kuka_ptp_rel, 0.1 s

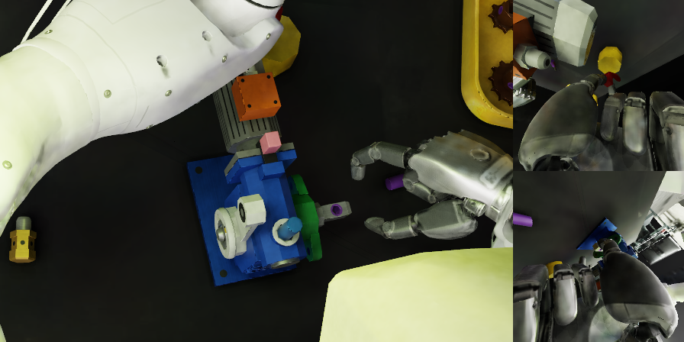R joints 105 -60 -50 109 -80 -21 -2, 367 -133 86, -10 50 -86, -98 -20 0, 46, tips -51 -70 200, -47 -123 200, -22 -77 100, -1 -79 92, 17 -86 81. L joints 91 -20 -14 68 -88 15 -16, 566 -16 122, 1 -16 -99, 98 -20 4, 9, tips -40 89 191, -40 106 192, -20 76 100, 0 78 94, 19 84 83. Camera 140 211 900, 29 -24 -93, -3 -97 24

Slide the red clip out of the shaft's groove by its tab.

R: PTP_REL {A1 -0.87, A2 1.52, A3 0.36, A4 0.49, A5 0.02, A6 -0.91, A7 -1.97}
R: GRIP(47.8)
L: PTP_REL {A1 -0.53, A2 3.09, A3 -1.22, A4 -2.46, A5 -0.99, A6 0.74, A7 -0.90}
L: GRIP(0.0)
